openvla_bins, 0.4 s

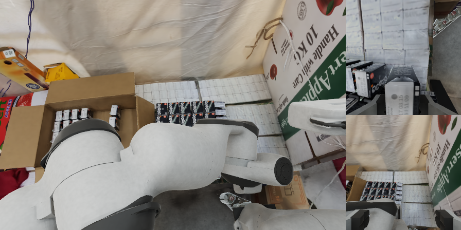R 271 -15 334, -5 -17 99, 100 -8 4, 78. L 228 189 753, -19 17 97, 4 99 -16, 32. Camera 859, 0 -41 -91

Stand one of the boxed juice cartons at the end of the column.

128 128 128 128 128 128 255 126 130 136 128 128 129 92
